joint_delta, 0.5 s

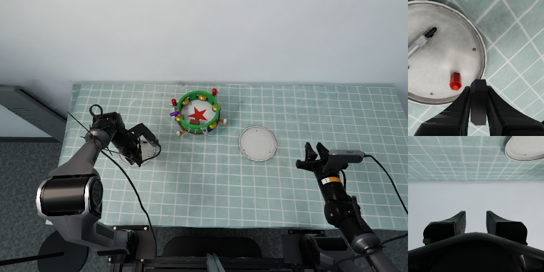R joints 1 58 -12 7 -19 -6, 293 -295 171, 92 0 -39, 0 100 0, 29. L joints 4 101 -60 -7 62 56, 278 303 63, -13 -8 -99, -73 -67 15, 17. Camera 36 50 851, 39 1 -92, 2 -100 0

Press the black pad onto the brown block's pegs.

R500500500500500500501 L560517445487517316483
